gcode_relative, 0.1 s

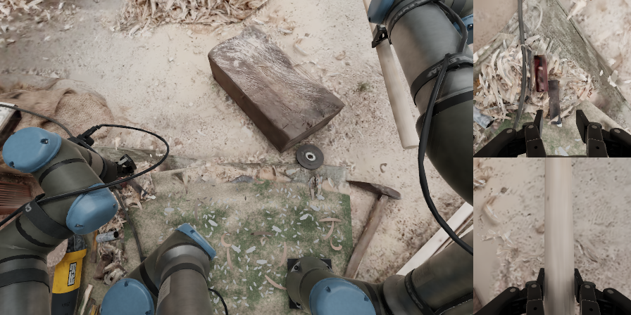R 748 -474 182, 25 1 -97, 3 -100 -1, 38. L 296 335 118, 2 1 -100, 73 -68 1, 48. Camera 187 -4 752, 28 1 -96, 1 -100 0

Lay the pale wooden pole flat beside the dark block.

T1 G91 G1 X2.0 Y-1.4 Z-19.1 A-0.2 B0.0 C-0.2 S0.4
T2 G91 G1 X-1.1 Y0.4 Z-2.9 A-0.3 B0.3 C0.2 S48.2
